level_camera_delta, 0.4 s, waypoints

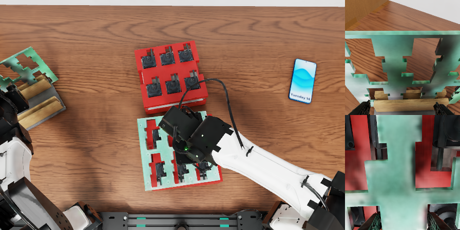R 49 778 155, -8 99 8, 99 6 13, 36. L -459 720 316, -44 46 78, 87 0 49, 48. Camera 903, 0 95 32, 100 0 0

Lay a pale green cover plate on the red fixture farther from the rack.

R518516501504502492464 L488504509502492500501
